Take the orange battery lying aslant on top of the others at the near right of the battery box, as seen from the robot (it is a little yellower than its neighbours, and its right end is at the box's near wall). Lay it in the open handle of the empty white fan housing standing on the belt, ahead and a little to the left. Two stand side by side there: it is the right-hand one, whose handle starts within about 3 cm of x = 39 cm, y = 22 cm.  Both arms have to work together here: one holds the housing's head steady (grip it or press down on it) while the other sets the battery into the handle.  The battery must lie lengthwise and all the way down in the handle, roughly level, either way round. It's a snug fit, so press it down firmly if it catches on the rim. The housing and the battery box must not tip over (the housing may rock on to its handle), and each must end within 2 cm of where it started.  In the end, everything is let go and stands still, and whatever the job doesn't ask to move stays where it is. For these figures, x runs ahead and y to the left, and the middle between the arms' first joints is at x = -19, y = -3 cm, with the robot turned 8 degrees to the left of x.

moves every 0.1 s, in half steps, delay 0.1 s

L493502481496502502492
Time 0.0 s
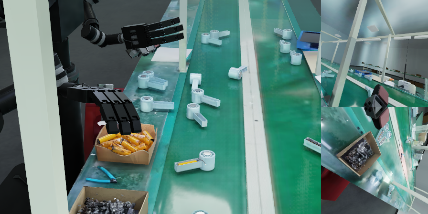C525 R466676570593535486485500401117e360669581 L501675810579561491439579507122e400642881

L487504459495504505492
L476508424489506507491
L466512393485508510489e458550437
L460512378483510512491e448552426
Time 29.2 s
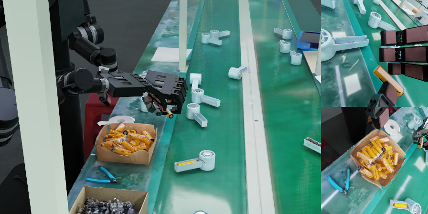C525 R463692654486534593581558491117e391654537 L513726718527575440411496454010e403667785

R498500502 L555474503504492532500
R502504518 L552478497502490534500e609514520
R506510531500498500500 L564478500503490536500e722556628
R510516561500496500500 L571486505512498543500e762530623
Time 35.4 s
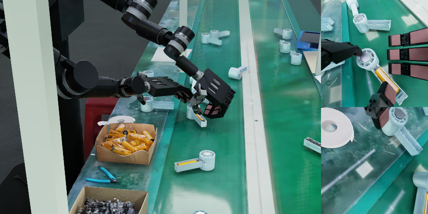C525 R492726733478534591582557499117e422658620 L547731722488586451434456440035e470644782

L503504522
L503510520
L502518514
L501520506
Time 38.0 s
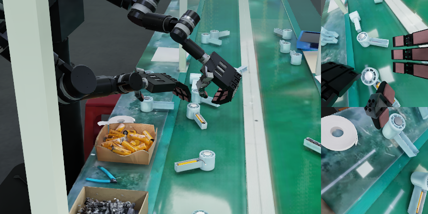C525 R488720731478534591582557499117e419661613 L554715730488586450434455440050e477642793

R431474434 L508492503
R449486446
R467490466
R484494484
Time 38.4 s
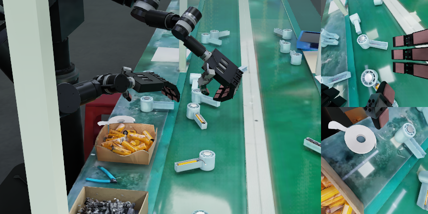C525 R477715719478534591582557499117e410668599 L555713731488586450434456440051e480639795

R498500496
hold
hold
hold
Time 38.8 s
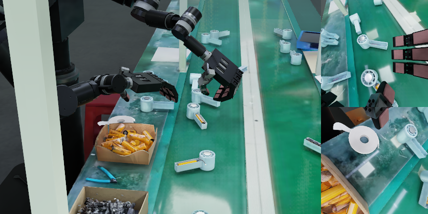C525 R475715718478534591582557499117e408668597 L555713731488586450434456440051e480639795

hold
hold
hold
hold
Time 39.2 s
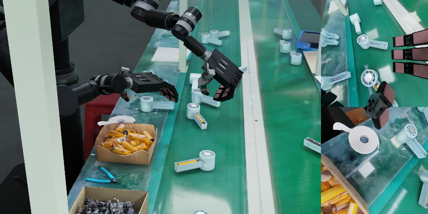C525 R475715718478534591582557499117e408668597 L555713731488586450434456440051e480639795

hold
hold
hold
hold
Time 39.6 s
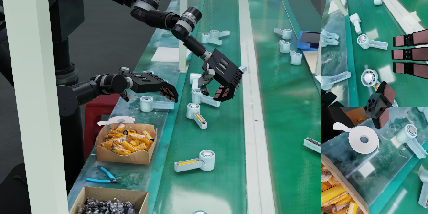C525 R475715718478534591582557499117e408668597 L555713731488586450434456440051e480639795

hold
hold
hold
hold
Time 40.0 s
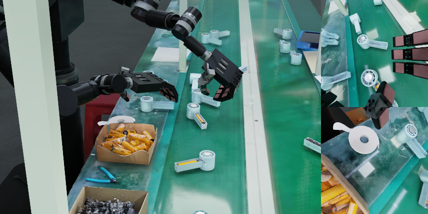C525 R475715718478534591582557499117e408668597 L555713731488586450434456440051e480639795

done
